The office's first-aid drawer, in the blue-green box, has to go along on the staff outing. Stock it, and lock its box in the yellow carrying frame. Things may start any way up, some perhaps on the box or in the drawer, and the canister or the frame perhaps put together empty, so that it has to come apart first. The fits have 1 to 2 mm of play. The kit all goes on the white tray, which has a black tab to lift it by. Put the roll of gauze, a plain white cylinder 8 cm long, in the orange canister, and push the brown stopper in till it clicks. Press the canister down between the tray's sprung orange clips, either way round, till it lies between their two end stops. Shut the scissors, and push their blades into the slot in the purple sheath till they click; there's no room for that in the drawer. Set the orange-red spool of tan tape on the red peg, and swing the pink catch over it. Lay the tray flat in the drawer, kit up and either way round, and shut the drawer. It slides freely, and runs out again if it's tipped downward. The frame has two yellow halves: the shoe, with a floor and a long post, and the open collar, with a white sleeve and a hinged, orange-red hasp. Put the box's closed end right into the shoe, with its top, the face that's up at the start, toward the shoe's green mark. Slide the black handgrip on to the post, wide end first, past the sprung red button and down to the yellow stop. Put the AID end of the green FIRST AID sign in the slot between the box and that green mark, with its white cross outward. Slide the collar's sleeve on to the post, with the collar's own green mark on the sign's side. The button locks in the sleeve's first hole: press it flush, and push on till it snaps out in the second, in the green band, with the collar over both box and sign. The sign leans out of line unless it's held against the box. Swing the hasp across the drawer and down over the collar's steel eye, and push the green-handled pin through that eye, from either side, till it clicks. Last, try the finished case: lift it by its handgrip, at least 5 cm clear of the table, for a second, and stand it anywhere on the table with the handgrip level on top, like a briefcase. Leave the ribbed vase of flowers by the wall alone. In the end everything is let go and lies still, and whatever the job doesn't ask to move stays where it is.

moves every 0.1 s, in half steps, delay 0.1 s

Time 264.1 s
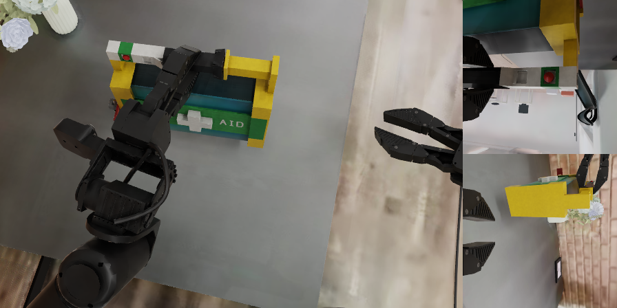C572 R564680324423537552556499583029e658617226 L485653342539524589505403524028e419675219

L505472498507500498490
L505470498509502499490
L505470498509502499490
L503472499507500498490
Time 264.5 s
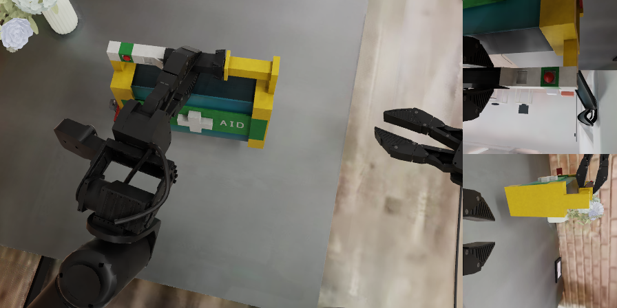C572 R564680324423537552556499583029e658617226 L485653341539524589505403524028e419675219

L502472501507500498490
L503470499507500498490
L504468500509500499490
L504468500509500499490
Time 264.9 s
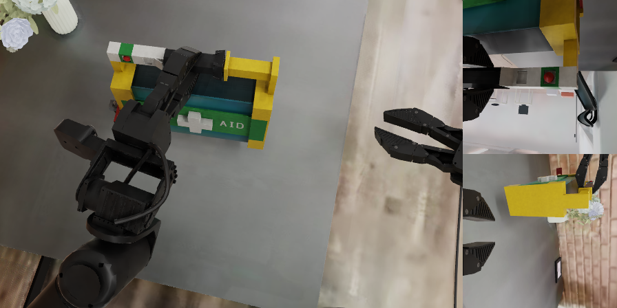C572 R564680324423537552556499583029e658617226 L485653341539525589505403525028e419675219

L504470500510502497490
L504470500508502497490
L503472499507500498490
L500472500507500498490
